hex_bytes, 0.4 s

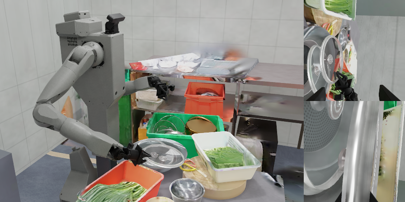R -15 871 1453, 80 40 45, 40 -91 10, 16. L 100 662 1918, 37 26 -89, 9 -97 -24, 55. Base. Camera 1010, 0 34 94, 100 0 0

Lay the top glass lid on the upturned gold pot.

7BCA2271C81B7967FDFFF80080080080080080062B800800800
